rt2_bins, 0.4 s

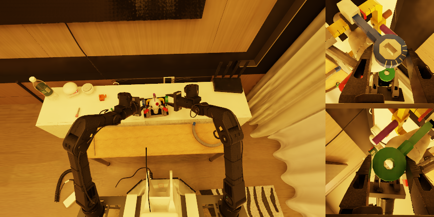R 501 -45 173, 46 74 -49, -69 -5 -73, 40. L 486 97 164, 66 -45 -60, 70 7 71, 40. Camera 34 -14 982, 45 0 -89, -1 -100 0

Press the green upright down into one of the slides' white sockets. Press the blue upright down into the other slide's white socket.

0 128 128 127 128 128 128 255 128 128 128 128 128 128 255
